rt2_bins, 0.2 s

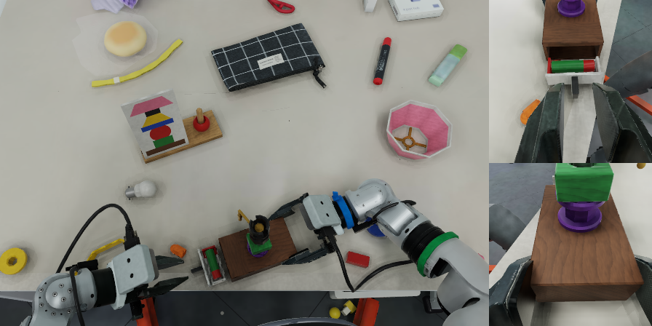R 235 -52 23, -17 92 -36, 98 19 1, 70. L 202 116 60, 16 -85 -51, -99 -17 -2, 22. Camera 76 32 671, 43 -7 -90, -15 -99 0

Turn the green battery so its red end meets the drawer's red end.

0 128 128 128 128 128 128 76 128 128 127 128 128 128 187
